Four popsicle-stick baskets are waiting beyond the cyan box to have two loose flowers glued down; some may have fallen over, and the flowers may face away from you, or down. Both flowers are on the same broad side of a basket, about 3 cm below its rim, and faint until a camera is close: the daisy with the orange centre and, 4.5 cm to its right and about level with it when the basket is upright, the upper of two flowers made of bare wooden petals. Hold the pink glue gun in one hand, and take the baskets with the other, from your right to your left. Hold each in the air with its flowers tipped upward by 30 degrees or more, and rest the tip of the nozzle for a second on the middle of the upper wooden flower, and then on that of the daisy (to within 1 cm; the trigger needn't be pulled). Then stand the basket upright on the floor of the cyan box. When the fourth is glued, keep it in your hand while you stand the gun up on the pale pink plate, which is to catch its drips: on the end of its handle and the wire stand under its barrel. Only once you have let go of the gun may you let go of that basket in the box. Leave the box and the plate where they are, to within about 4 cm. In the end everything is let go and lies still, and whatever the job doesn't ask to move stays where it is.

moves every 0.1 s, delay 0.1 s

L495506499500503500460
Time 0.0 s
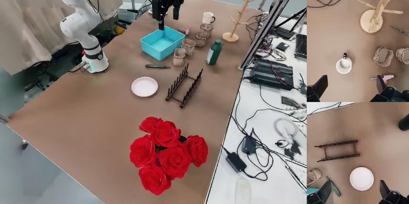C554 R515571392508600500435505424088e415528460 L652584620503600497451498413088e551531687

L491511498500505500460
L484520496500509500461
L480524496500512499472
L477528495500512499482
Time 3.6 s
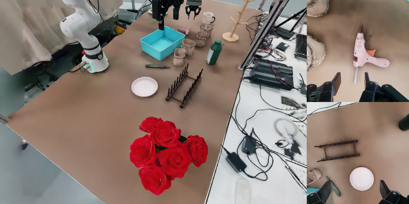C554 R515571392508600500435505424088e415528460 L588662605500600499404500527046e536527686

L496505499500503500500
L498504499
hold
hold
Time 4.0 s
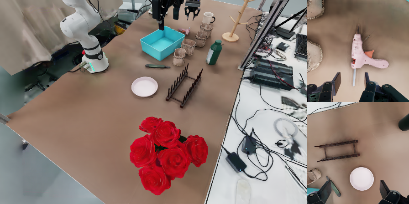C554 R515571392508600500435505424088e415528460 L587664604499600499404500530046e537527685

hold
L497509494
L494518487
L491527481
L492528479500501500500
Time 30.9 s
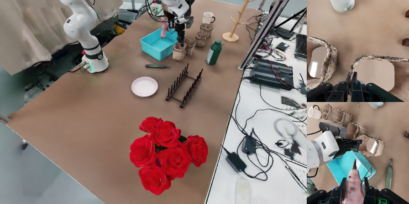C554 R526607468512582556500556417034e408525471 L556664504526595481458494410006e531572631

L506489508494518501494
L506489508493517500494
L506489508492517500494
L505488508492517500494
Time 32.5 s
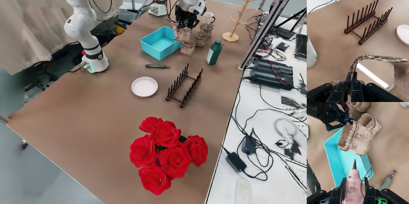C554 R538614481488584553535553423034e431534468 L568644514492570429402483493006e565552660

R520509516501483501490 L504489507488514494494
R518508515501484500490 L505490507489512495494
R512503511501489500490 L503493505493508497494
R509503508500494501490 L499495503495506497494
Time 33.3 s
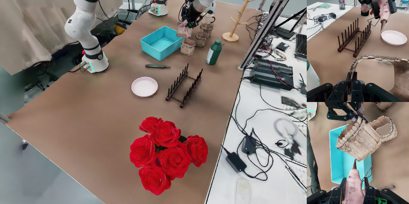C554 R548620491471582549556556439034e451549468 L572637517482554418402497520006e583562671

R504502506 L499498501498503498494
R504503506 L500498501498502499494
R504504506500499500490 L500497501498502499494
R503503506 L500499502498503499494
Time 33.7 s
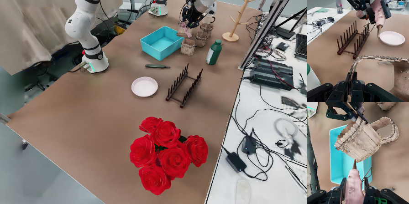C554 R550621493470582548558556441034e454552468 L572636517480552417403500523006e586565672

R502502504
hold
hold
hold
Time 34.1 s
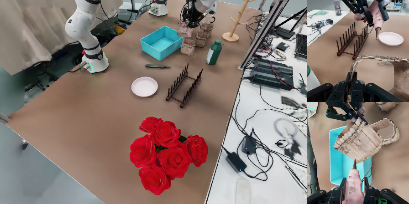C554 R550622494469582548558556441034e454553469 L572636518479551417403501525006e588567674

hold
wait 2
R503504506
R505508512
R505507510
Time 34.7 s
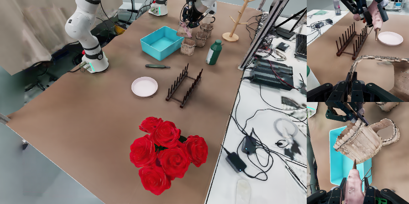C554 R551622495469582548558556441034e455553469 L572636518478551417403501526006e588567674

R504506508
R504504506
R505505508
R505505508
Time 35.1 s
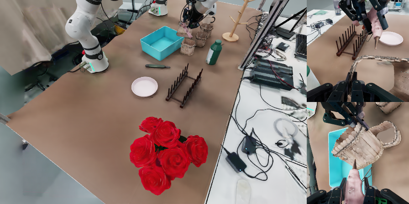C554 R552625499469582548558556441034e456555470 L572636518478551417403501526006e588567674

R504503506
R503502505
R503503506
R503503506
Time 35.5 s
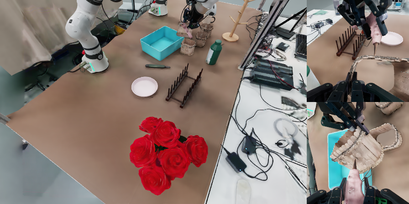C554 R554627501469582548558556441034e457556471 L572636518478551417403501526006e588567674

R503503505
R502501503
R502500502
R501500502 L499498499
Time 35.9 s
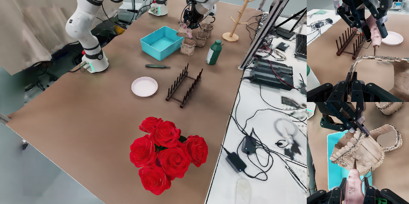C554 R554628503469582548558556441034e457556471 L572636518479551417403501525006e588567674

R501500502
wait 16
R499498498
R496495494
R487494497
R480495501 L502502500
R479497504 L503504501
R486500505 L501502501
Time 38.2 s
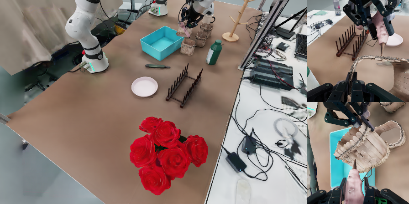C554 R549626503469582548558556441034e453551471 L572636517479551417403501525006e588566673

R491502505
R493502505
R493500504
R494499503
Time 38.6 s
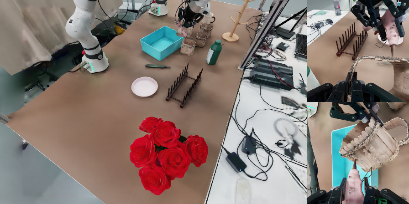C554 R545626505469582548558556441034e450547472 L572636518479551417403501525006e588566673

R498502503
R501503504
R502503504
R501501502
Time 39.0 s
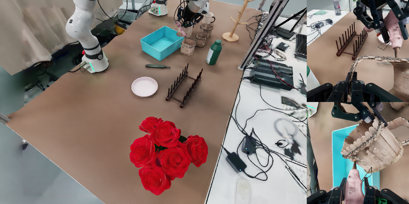C554 R544627507469582548558556441034e449546473 L572636518479551417403501526006e588566673

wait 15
R498496496
R497492491
R494479487 L496501501503498501494
R492470484 L494504503506496501494
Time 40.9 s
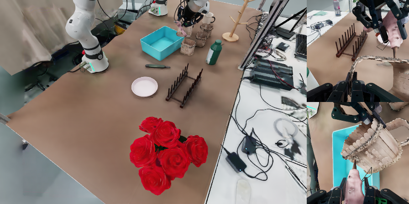C554 R544625506470582548558556441034e448546472 L571635517478551417403500525006e587566673

R494477489 L495502503505497500494
R496478494 L489501504507494501494
R498475497 L486506507510491504494
R498473497 L485503506509493502494
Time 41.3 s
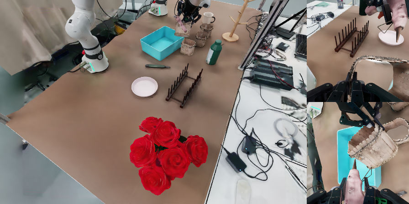C554 R543615502470582549558556441034e446544471 L567636518482558420402494518006e579558670

R497479496 L483499504510492502494
R498489498 L485507507513488504494
R499492498 L477504507514486503494
R499495498 L473500505514486502494
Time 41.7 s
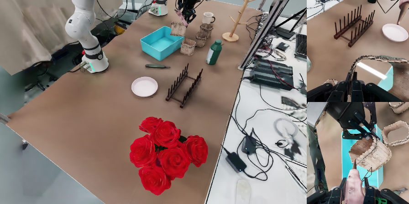C554 R543607502470582548559556441034e446544471 L558637520489569428401487502006e563546666

R498500497 L480503507513485502494
R498501498 L483505507512485502494
R498499498 L480504506512485502494
R498499497 L479502506513484501494
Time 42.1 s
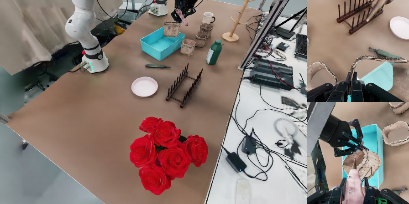C554 R543606502470582548558556441034e446544471 L545637522499581441404484478006e543538663

R498500498 L482501506512484500495
R499500499 L482502506511484499495
L482502506511483499495
L481501506511483499495
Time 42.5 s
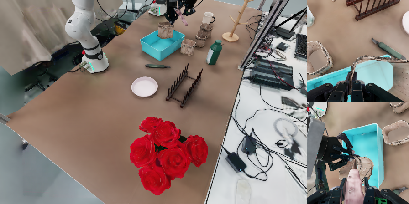C554 R542606502469582548558556441034e446544471 L534638524510590457412487454006e533538661

L485509504510483498495
L491519503510483497495
L500531501507488497495
L505534499505492498495
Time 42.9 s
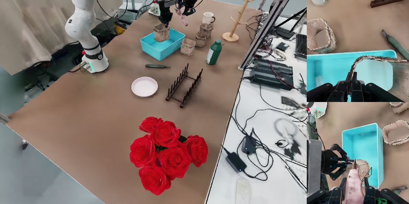C554 R542606502469582548558556441034e446544471 L525643526519595474425497434006e528541655

L510533501503494499495
L508531500502497499495
L505531500
L506531501
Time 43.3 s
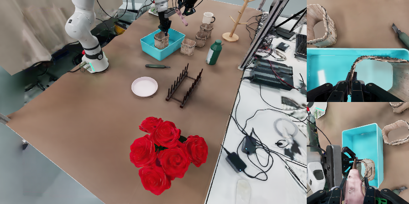C554 R542606502469582548558556441034e446544471 L526657526521595479430500429006e527547648

L507527501
L507519501
L506515502
L506513502
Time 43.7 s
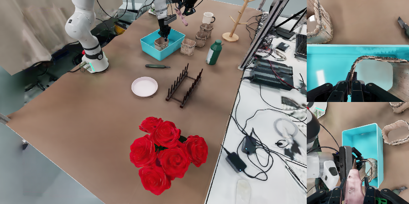C554 R542606502469582548558556441034e446544471 L526668526521595479430500429006e527552644

L506512501
L506506501
L507504501
L507505501
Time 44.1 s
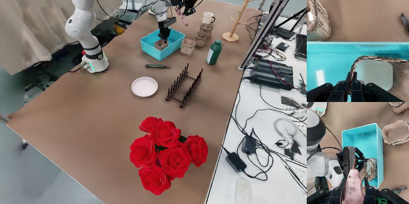C554 R542606502469582548558556441034e446544471 L526672526521595479430500429006e527553643

L506508501
L506508501
L506507501
L507504501
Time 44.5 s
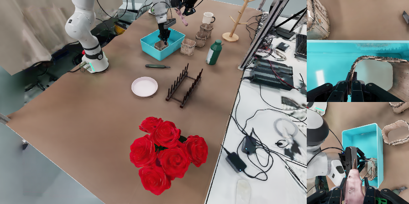C554 R542606502469582548558556441034e446544471 L526675526521595479430500429006e527554642

L506502501
L506501501
L506501501
L505501501
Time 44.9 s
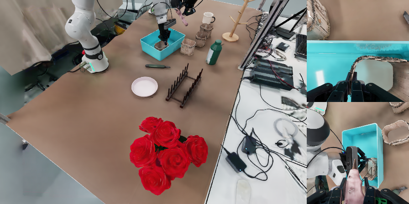C554 R542606502469582548558556441034e446544471 L526675526521595479430500429006e527555641

L503501501
L502501501
L502501501
hold
hold
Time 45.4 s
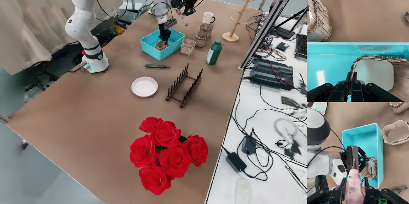C554 R542606502469582548558556441034e446544471 L527675526522595479430500429006e527555641

hold
R498500495 L500500500500500500515
R495500491 L500500500500500500514
R490500481 L500500500500500500514
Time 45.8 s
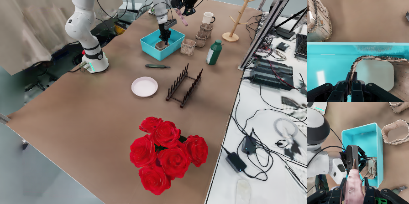C554 R542606501469582548558556441034e445543471 L527676526522595479430501429011e528555641

R486500475 L498498499
R484500474 L498492499
R485500476 L499486500
R489501483 L502474502
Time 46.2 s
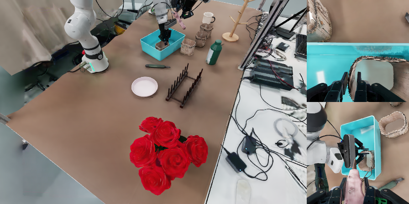C554 R537606491469582548558556441034e441540469 L527674526522595479430501429020e528554642

R492501488 L504467503500499500500
R496501494 L503475503
R497500498 L505477504
R499500499 L508476503501499501500
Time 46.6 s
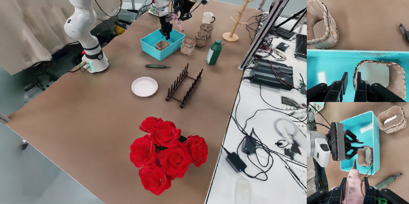C554 R534606486469582548558556441034e439539468 L529663526523595478431501428020e528549647

L513467503501498501500
L514467505501497501500
L514473505
L516476504500498500500
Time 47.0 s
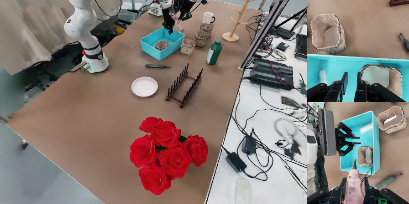C554 R534606486469582548558556441034e439539468 L535650527524595480433501426020e529544651

L522481505500496500500
L526486507501496501500
L531489507501496501500
L533495507500495501500
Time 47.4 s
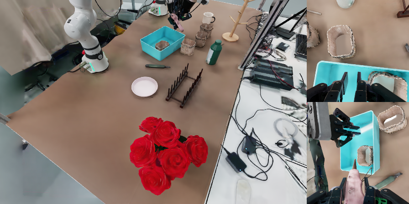C554 R534606486469582548558556441034e439539468 L546642529525595481437501422020e531542655

L531501507500495500500
L527506507500496500500
L526512505499496500500
L525517504500497500500
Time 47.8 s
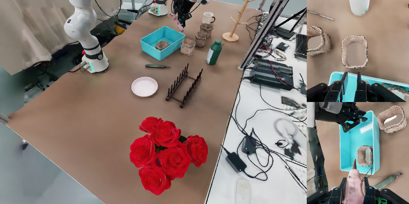C554 R534606486469582548558556441034e439539468 L559643532526595483443501418020e534541656

L515514502
L511513500499499501500
L509511502499498500500
L511513503
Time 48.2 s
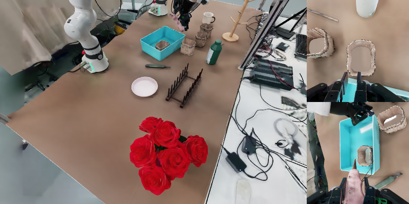C554 R534606486469582548558556441034e439539468 L566649533527595483446500416020e536543654

L509513501500499500500
L506509500
L506508500
L505507499500499500500
